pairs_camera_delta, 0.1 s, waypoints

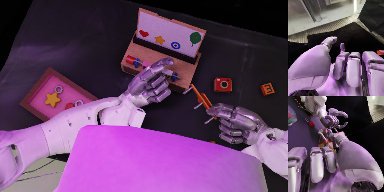R 181 40 696, -97 -25 1, -3 6 -100, 10, tips -43 -86 194, -41 -102 193, -26 -77 97, -6 -78 92, 12 -86 82. L 56 -76 619, 51 -30 -80, 70 -39 60, 22, tips -45 81 194, -43 112 194, -27 81 94, -5 83 90, 13 89 80. Camera 794, 0 -28 -96

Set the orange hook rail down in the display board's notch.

R: position x=-18 y=-13 z=-15 rotation rx=-1.8 ry=-7.5 rz=+2.8 grip=-10 thumb thumb_x=+0 thumb_y=+0 thumb_z=+0 index index_x=+0 index_y=+0 index_z=+0 | L: position x=+0 y=+0 z=+0 rotation rx=+0.0 ry=-0.1 rz=+0.0 grip=+1 thumb thumb_x=+0 thumb_y=+1 thumb_z=+0 index index_x=+0 index_y=-1 index_z=+0
